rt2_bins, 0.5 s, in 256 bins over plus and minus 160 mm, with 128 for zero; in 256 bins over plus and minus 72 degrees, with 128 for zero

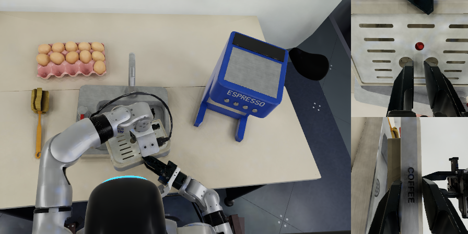R 233 -47 102, 56 83 -1, 2 0 100, 21. L 295 -26 121, -3 0 -100, -33 94 1, 13. Camera 5 -4 858, 43 -17 -89, -7 -99 15

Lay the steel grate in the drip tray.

0 128 128 128 128 128 128 255 129 129 125 128 128 129 255
